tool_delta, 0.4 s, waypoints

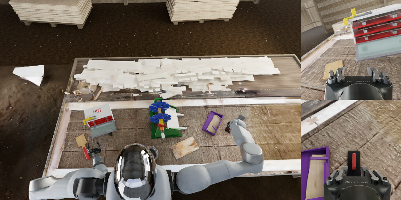R 707 1324 601, 33 87 38, 76 -1 -65, 36. L -449 1366 468, -43 38 82, 90 24 36, 62. Camera 1412, 1 84 55, 100 -2 0

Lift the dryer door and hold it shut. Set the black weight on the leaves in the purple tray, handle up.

R500501500500500500501 L501508509500505503501
